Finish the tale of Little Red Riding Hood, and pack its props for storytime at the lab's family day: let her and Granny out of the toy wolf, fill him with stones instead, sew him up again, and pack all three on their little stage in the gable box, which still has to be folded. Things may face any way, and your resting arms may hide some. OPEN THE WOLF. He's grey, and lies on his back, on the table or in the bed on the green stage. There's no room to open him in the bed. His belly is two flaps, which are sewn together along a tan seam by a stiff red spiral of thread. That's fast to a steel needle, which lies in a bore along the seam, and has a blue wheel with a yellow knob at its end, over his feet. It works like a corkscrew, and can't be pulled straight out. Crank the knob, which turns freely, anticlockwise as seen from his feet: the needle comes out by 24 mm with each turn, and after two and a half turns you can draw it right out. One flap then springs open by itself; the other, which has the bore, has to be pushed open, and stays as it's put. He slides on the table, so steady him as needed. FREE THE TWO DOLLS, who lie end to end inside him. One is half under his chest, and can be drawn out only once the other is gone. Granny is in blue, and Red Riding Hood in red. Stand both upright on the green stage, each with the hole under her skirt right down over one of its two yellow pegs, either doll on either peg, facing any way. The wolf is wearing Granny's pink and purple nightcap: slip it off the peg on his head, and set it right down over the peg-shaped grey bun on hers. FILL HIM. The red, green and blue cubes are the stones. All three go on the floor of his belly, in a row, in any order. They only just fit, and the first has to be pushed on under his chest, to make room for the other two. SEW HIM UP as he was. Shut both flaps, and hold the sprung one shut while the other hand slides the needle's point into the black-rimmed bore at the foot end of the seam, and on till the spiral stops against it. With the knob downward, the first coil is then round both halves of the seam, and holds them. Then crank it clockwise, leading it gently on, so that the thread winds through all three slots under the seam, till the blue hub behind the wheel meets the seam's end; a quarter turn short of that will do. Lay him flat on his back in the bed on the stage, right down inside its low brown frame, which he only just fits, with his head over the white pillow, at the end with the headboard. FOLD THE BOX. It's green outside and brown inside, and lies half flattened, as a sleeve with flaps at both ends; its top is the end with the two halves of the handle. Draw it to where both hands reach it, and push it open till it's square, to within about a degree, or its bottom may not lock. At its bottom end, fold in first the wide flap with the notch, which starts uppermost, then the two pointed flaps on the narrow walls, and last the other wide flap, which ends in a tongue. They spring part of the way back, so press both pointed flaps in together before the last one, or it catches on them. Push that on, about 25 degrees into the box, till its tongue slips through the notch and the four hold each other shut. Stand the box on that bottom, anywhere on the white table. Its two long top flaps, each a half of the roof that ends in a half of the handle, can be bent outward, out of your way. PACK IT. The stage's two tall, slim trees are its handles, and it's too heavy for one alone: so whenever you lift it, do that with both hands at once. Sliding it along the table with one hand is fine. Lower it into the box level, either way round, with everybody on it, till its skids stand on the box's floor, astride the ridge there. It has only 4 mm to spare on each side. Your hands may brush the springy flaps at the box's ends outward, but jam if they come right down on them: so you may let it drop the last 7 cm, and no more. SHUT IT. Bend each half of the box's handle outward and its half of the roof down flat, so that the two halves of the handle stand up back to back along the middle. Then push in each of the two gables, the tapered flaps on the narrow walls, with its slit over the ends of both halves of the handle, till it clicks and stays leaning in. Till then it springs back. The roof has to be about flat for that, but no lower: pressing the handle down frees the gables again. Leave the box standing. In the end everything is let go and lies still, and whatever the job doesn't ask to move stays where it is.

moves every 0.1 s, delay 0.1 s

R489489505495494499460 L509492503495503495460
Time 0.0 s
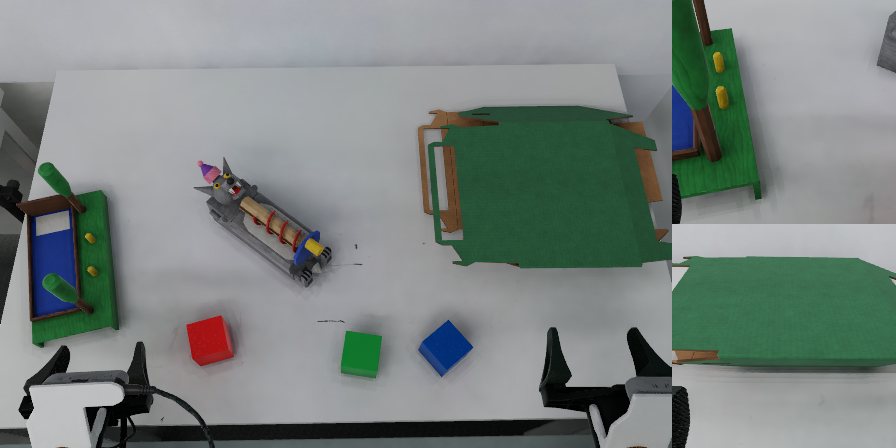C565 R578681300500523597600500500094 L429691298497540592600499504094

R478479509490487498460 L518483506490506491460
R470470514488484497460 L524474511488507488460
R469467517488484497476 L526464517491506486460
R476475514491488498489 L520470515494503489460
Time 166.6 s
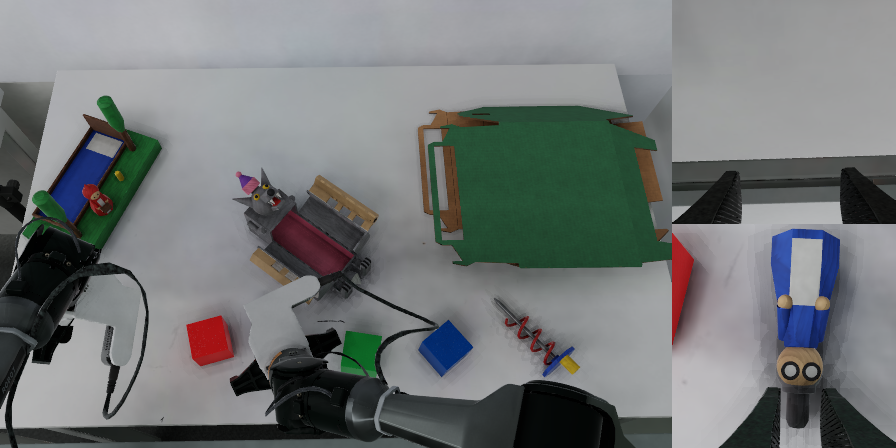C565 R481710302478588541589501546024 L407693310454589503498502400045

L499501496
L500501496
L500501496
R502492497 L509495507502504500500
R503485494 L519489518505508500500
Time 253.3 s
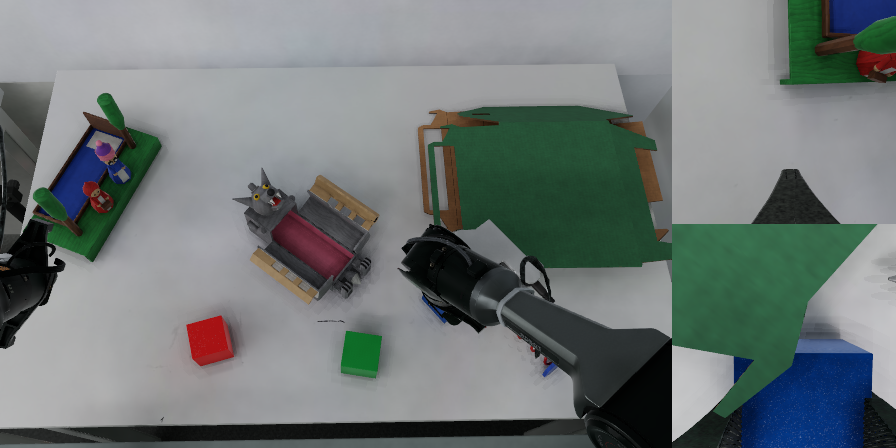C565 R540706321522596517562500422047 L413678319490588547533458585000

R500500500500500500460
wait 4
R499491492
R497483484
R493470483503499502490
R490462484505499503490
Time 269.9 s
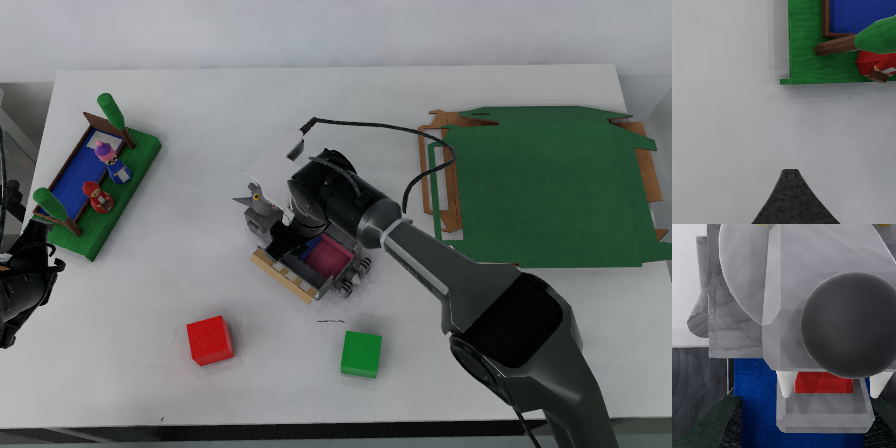C565 R487705345479596516562500579047 L413678319490588547533458585000

R493497503
R496496501
R498496500
R498496499
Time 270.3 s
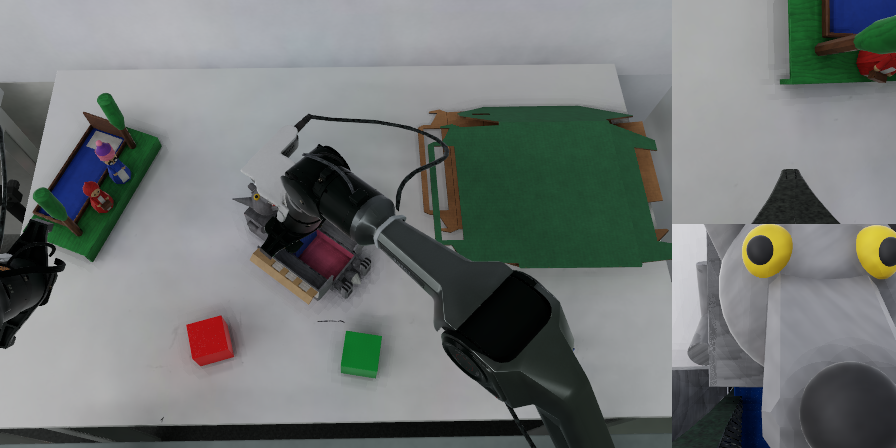C565 R486705346479596516562500579047 L413678319490588547533458585000

R498496499
R498496499
R498496499
R499496499
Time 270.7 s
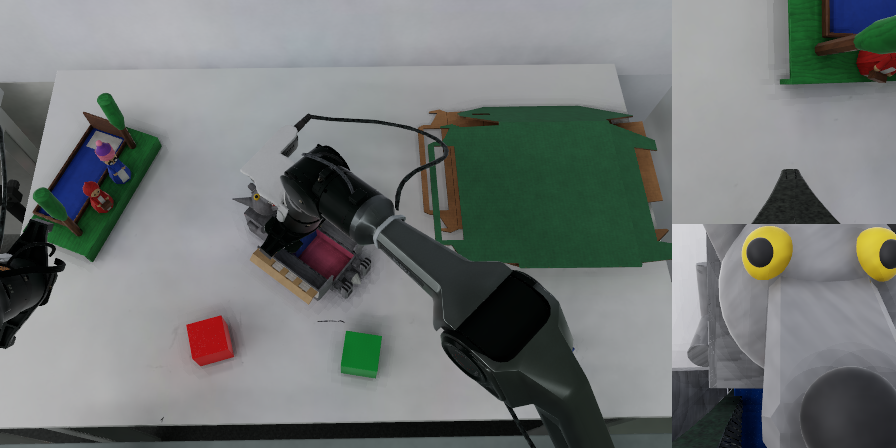C565 R486705346479596516562500579047 L413678319490588547533458585000

R499496499
R499497499
R499497499
R499497499
R500497500
R500497500
R500497500
R500497500
R500497500
R500498500
R499498500
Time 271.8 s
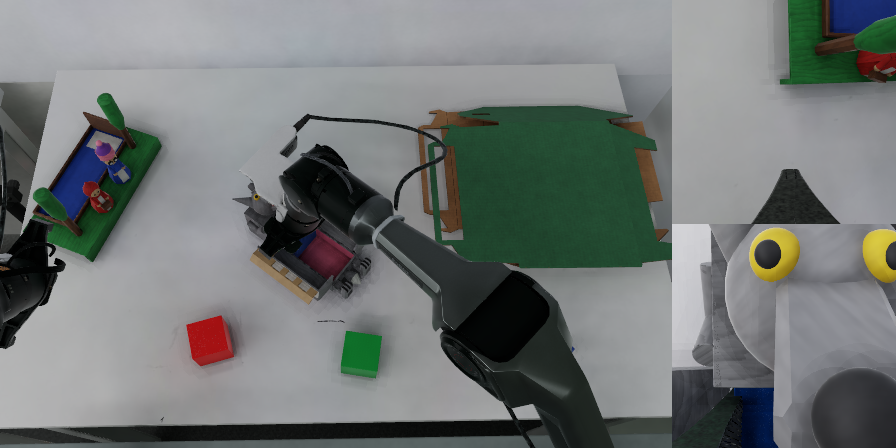C565 R485705346479597516562500579047 L413678319490588547533458585000

R499498500
R499498500
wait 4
R500499500500499501514
R500499500500500501514
R500499500500500501512
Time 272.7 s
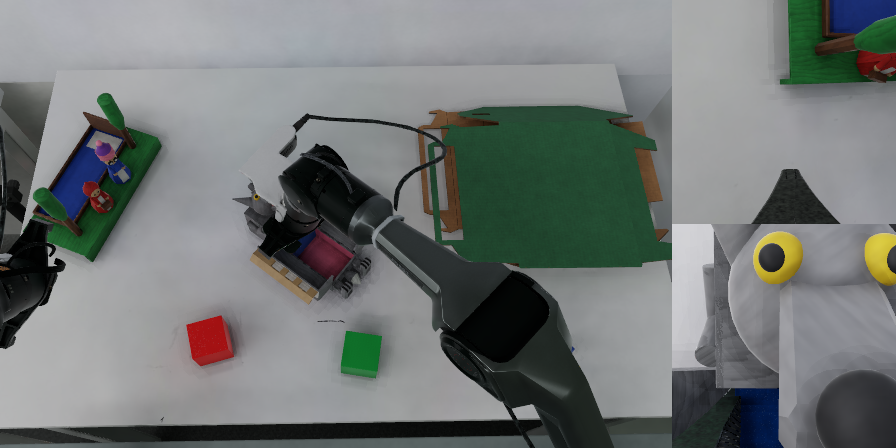C565 R485705346479596516561500579053 L413678319490588547533458585000

hold
hold
hold
hold
hold
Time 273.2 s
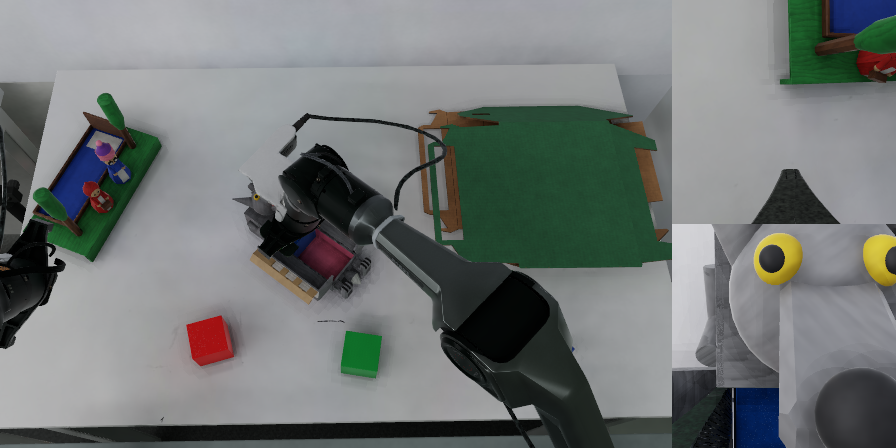C565 R485704346479596516561500579060 L413678319490588547533458585000

hold
hold
hold
hold
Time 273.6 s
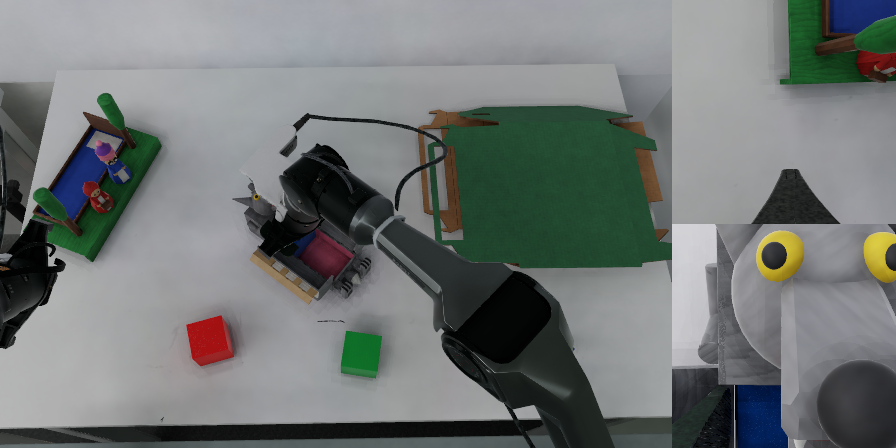C565 R485704346479596516562500579060 L413678319490588547533458585000

hold
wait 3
R503489498
R505477495
R508460493502499501500
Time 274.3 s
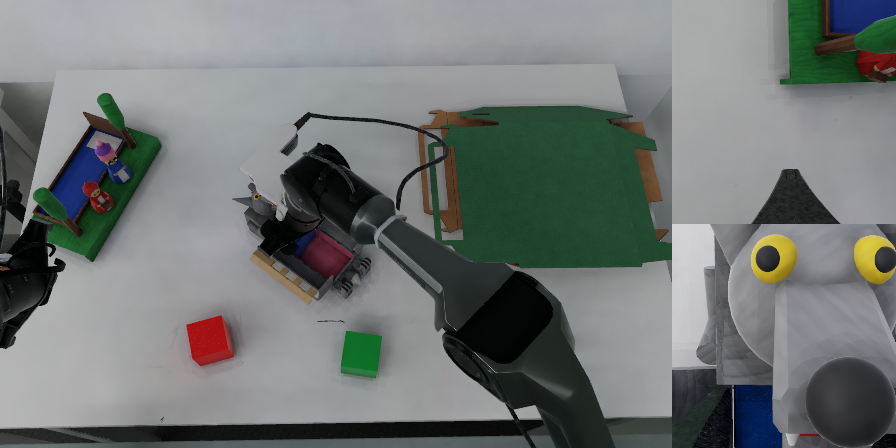C565 R485703346478596517562500579060 L413678319490588547533458585000

R509449491503499503500
R501452485503493504513
R494462478502488503513
R485480470500481501509
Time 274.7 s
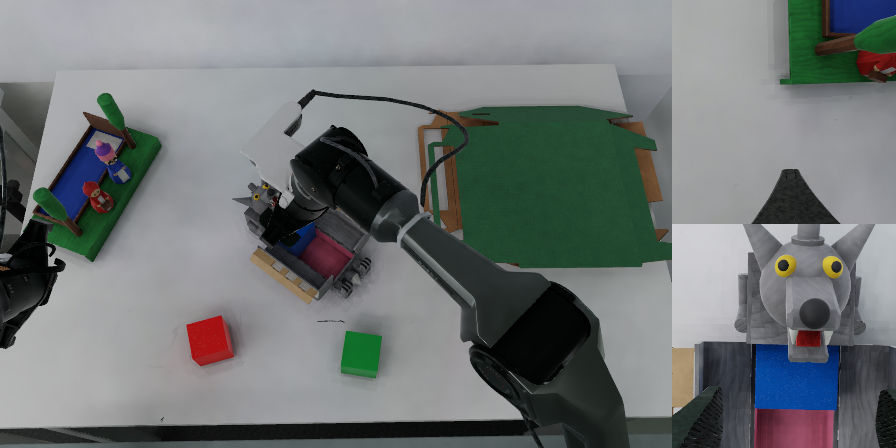C565 R487687343473594520559500581069 L413678319490588547533458585000

R478492464499477500500
R474500461498475500500
R474505460498475500500
R475508460498475500500
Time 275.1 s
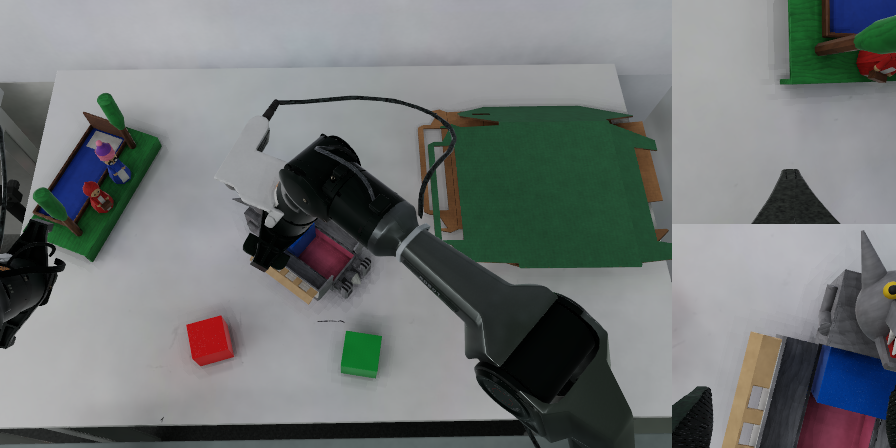C565 R480683334467593514538500593075 L413678319490588547533458585000

R476510460498475500500
R476511461499475500500
R475513461499475501500
R476517464499476501500
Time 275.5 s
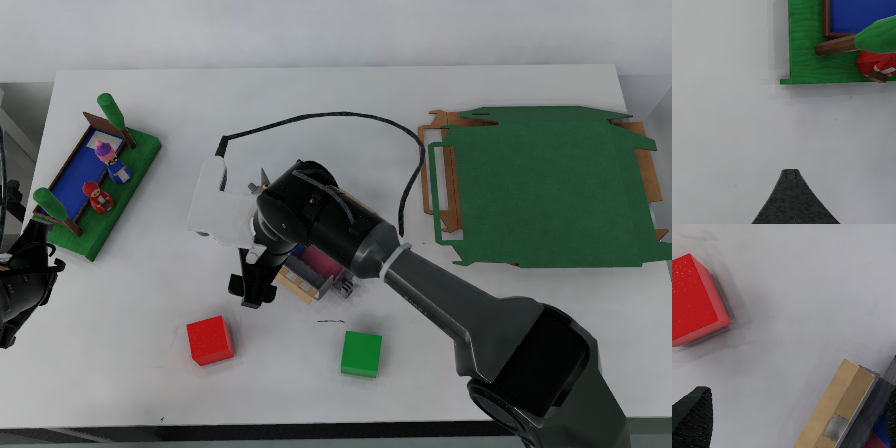C565 R473684322464593504511500599075 L413678319490588547533458585000

R478520468499479500500
R481520474499483500500
R484520478498486500500
R487519482498489500500
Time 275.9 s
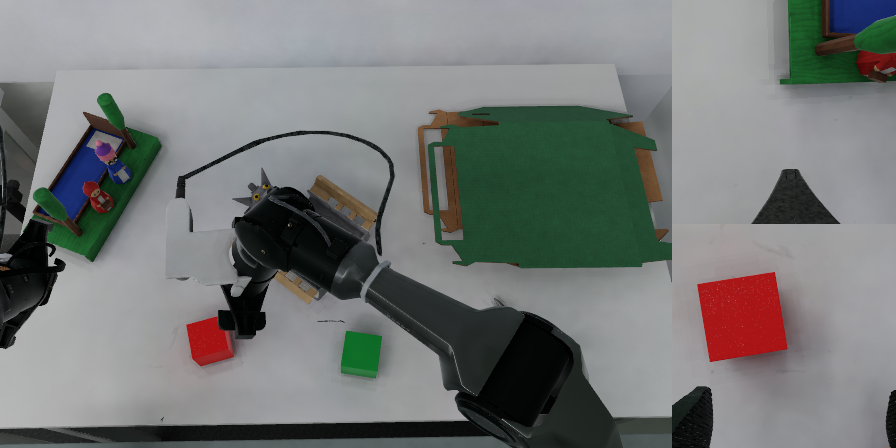C565 R467688314463593497488499599075 L413678319490588547533458585000

R489518484498491500500
R491516486498493499500
R492514487498494499500
R492513487497495499500
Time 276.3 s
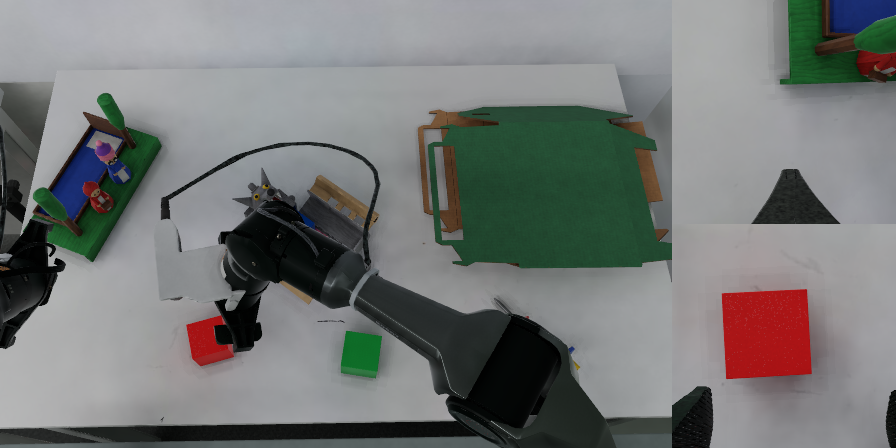C565 R465691311463593494479498598075 L413678319490588547533458585000

R492512488497495500500
R492512488497495500500
R492511489498496500500
R494509490497497500500
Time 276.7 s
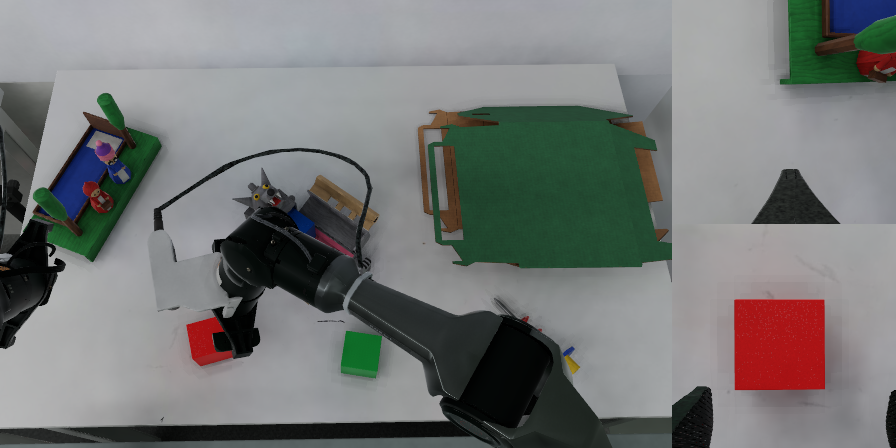C565 R463693309464593492474498597075 L413678319490588547533458585000

R495508491497498500500
R497507492497499499500
R497507493497499499500
R497507492497500499500
